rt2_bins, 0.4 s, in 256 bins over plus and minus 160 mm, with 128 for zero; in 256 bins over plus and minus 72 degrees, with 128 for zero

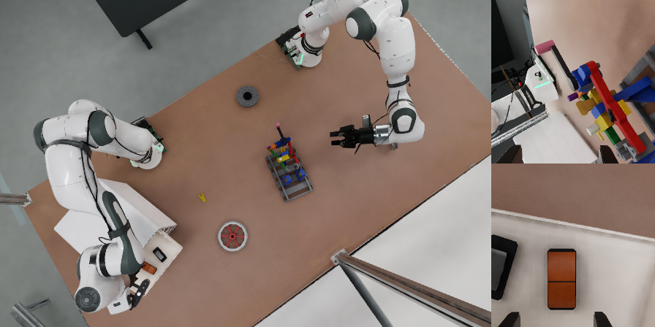R 490 -739 317, -1 2 -100, 48 -88 -2, 53. L 478 254 236, -52 -77 -37, 54 4 -84, 56. Camera 547 -258 1466, -16 9 -98, 56 83 -1

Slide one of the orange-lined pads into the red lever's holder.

0 128 129 92 127 127 128 105 128 128 128 128 128 128 96
